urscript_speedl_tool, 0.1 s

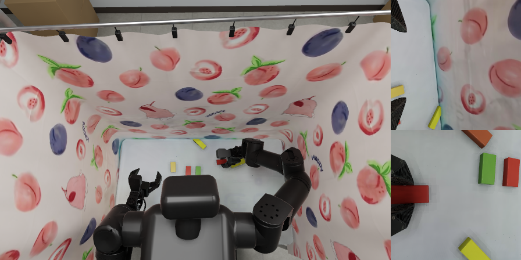R 140 1433 310, -37 93 -3, -7 0 100, 29. L -257 1226 233, 12 59 80, 99 -1 -15, 95. Camera 1448, -2 94 34, 100 2 0

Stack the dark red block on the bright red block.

speedl(in_tool([0.040, 0.005, -0.081, 0.00, 0.00, 0.00]), a=5) # right
rq_move(255) # right
speedl(in_tool([0.000, 0.000, 0.000, 0.00, 0.00, 0.00]), a=5) # left
rq_move(0) # left
